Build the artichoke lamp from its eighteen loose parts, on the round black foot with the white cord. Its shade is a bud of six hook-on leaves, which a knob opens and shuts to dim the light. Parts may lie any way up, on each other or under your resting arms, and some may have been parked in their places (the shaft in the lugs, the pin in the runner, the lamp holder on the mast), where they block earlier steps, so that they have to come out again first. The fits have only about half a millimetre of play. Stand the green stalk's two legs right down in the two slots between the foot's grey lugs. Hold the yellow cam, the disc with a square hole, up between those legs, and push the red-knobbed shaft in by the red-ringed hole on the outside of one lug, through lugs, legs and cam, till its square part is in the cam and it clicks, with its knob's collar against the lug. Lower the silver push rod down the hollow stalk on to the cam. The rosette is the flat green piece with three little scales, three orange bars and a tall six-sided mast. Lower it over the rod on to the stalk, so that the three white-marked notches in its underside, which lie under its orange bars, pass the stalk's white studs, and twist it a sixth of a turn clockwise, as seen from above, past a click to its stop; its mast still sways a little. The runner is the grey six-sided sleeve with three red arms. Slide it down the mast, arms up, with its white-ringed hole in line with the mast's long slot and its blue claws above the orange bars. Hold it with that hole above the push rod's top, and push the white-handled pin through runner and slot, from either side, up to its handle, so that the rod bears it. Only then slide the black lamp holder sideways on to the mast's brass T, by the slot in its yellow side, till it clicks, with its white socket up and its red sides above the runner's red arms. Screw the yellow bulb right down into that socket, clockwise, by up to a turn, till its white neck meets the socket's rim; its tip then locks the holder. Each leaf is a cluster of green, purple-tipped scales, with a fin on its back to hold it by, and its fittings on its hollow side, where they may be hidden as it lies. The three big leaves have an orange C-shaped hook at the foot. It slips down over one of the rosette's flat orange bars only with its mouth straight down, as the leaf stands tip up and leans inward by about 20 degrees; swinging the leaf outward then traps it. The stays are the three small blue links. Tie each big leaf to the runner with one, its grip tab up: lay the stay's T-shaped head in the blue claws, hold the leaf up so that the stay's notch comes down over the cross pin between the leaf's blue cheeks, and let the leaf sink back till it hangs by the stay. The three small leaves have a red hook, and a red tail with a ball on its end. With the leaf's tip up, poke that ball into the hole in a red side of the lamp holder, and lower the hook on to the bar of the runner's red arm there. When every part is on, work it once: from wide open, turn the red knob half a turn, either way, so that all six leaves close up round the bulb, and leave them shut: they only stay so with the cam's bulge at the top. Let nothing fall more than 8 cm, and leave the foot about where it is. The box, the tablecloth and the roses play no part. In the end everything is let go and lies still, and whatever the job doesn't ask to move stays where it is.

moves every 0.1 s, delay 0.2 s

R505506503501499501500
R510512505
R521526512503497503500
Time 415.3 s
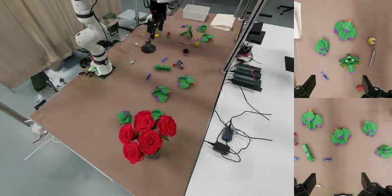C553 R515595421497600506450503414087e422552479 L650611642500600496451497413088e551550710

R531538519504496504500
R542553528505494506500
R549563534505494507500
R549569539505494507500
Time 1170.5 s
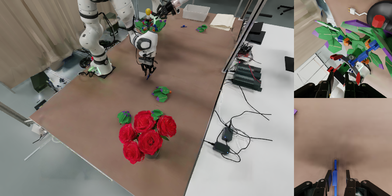C553 R501713469487595471409500542032e438557488 L521641588414550488546564438024e546552698

R506510498
R504506498
R502502499
hold
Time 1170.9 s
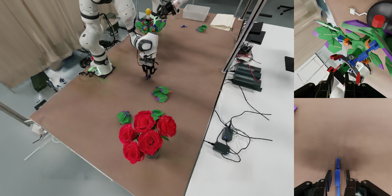C553 R503716468487595471409500542032e440559487 L521641588414550488546564438024e546552698

R499496500
R499497500
R498497500
R498497500
R498497500
R498497500
R498497500
R498497500
R498497500
R498497500
R498497500
R498497500
R498497500
R498497500
R498497500
R498497500
R498497501
R499497501
R499498501
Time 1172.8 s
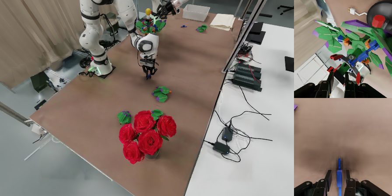C553 R503716468487595471409500542032e441559487 L521641588414550488546564438024e546552698

hold
hold
R500499501500500501468
R500499501500500501468
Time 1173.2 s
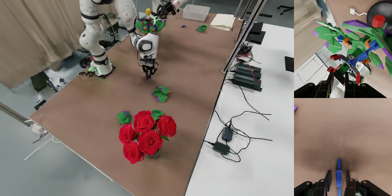C553 R503716468487595471409501542031e441559487 L521641588414550488546564438024e546552698

R500499501500500501471
R500499501500500501487
R500499501500500501491
R500499501500500501491
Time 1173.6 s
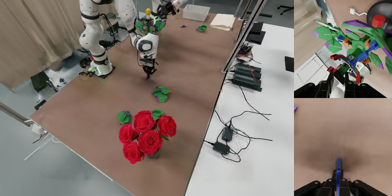C553 R503716468487595471409501542009e441559487 L521641588414550488546564438024e546552698

R500499501500500501491
hold
hold
hold
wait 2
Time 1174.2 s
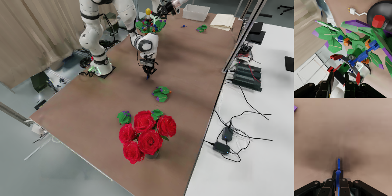C553 R502716468487595471409500542009e441559487 L521641588414550488546564438024e546552698

hold
hold
hold
hold
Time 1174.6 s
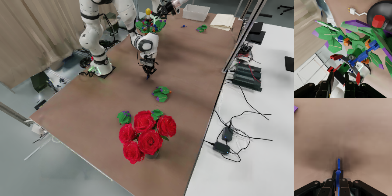C553 R503716468486595471409500542009e441559487 L521641588414550488546564438024e546552698

hold
R500493500
R500486500
R503466500
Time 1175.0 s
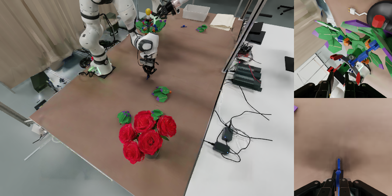C553 R503715468486595471409500542009e439558488 L521641588414550488546564438024e546552698

R505449500498500499491
R507428503497501498491
R508414507496501497491
R504407513496501497491
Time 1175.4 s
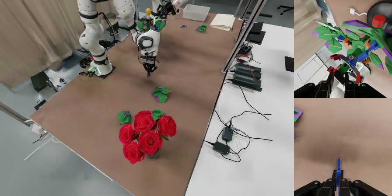C553 R505701469485594470410499543009e430554490 L521641588414550488546564438024e546552698

R499406517496501497491
R491409523498501498491
R486412527
R480417530
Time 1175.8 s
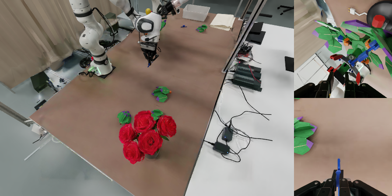C553 R504673475485593468411501545009e411549495 L521641588414550488546564438024e546552698

R476419532501499499491
R473425539502490501491
R473429545503482503491
R479442550503468507491
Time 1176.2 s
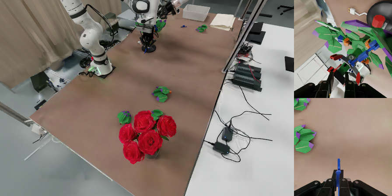C553 R496648486485594469408498540009e393548498 L521641588414550488546564438024e546552698

R485453553503458510491
R495470550502452512491
R504481546501449514491
R509490542500448515491
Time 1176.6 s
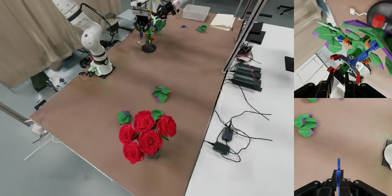C553 R490635501488593466401488503009e383550499 L521641588414550488546564438024e546552698

R512493541499448516491
R514494541498448517491
R516495542497447517491
R517495543495447517491
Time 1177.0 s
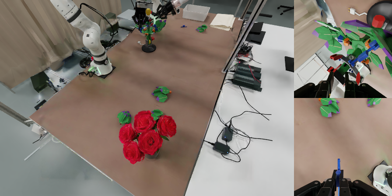C553 R488631515493593463418473449009e383550498 L521641588414550488546564438024e546552698

R517495543494447517491
R516494543492447516491
R515494543492447516491
R513494544491447516491
